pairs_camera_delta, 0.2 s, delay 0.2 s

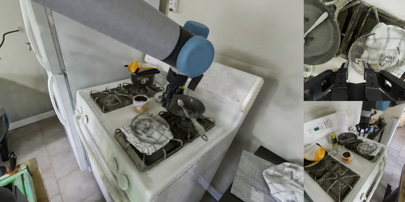R 63 4 612, -23 73 64, -49 49 -72, 26. Camera 492, 7 -84 -54

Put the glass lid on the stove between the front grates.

position x=-32 y=+6 z=-7 rotation rx=+2.6 ry=-35.7 rz=-27.9 grip=-1
